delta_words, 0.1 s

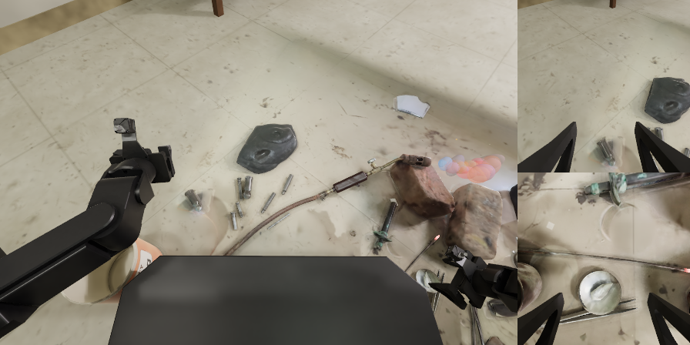R 492 683 65, -28 92 29, 70 -1 71, 83. L -240 437 302, -7 50 86, 100 -1 8, 58. Base. Camera 765, 0 87 49, 100 1 0

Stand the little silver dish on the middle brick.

R left 3 down 5 near 2 ccw 3 tipleft 1 open 1 L right 0 tipaway 0 open 1
